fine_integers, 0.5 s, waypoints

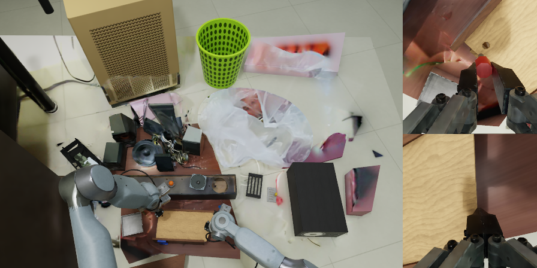R 331 -32 89, 6 15 -99, -36 -92 -16, 0. L 401 221 141, 0 0 -100, -73 -69 -1, 16. Camera 74 -16 1528, 48 3 -88, 2 -100 -2
33113,-3243,8930,-29315,5604,-543,0,40111,22093,14128,-28792,12434,-14,1559

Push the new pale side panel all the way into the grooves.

33221,-1761,8896,-29524,5680,-368,0,40100,22059,14130,-28794,12463,-12,392
